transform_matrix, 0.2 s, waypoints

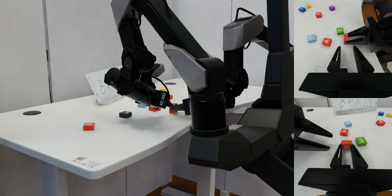R 237 94 23, 96 0 -27, 0 -100 0, 29. L 247 149 41, 1 -90 -43, -100 0 -1, 41. Camera -392 1036 283, 61 -77 -20, -78 -62 0
right matrix: 0.269 0.001 0.963 0.237 -0.002 -1.000 0.002 0.094 0.963 -0.003 -0.269 0.023; gripper: 0.029
left matrix: -0.004 -1.000 0.007 0.247 -0.427 -0.005 -0.904 0.149 0.904 -0.007 -0.427 0.041; gripper: 0.041

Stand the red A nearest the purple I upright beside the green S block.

right matrix: 0.267 0.000 0.964 0.237 -0.003 -1.000 0.001 0.094 0.964 -0.003 -0.267 0.020; gripper: 0.000
left matrix: 0.002 -1.000 0.003 0.246 -0.426 -0.003 -0.905 0.148 0.905 0.001 -0.426 0.040; gripper: 0.040
